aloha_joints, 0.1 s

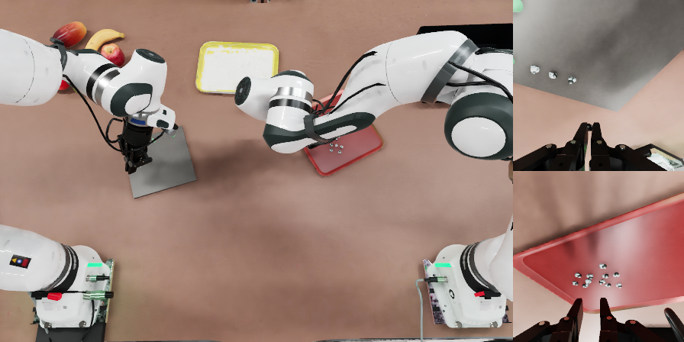R joints 32 41 26 -97 -40 94 -18, 386 -177 70, 5 -66 -75, 100 8 -1, 22. L joints -13 11 -16 -140 9 115 8, 280 393 76, -46 35 -81, -68 -73 7, 8. Camera -93 15 1045, 35 1 -94, 0 -100 -1
[-0.231, 0.198, -0.288, -2.437, 0.156, 2.005, 0.137, 0.09, 0.551, 0.723, 0.457, -1.697, -0.699, 1.634, -0.313, 0.25]

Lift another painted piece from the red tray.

[-0.268, 0.244, -0.285, -2.421, 0.225, 2.042, 0.044, 0.00, 0.592, 0.808, 0.423, -1.614, -0.748, 1.587, -0.316, 0.25]
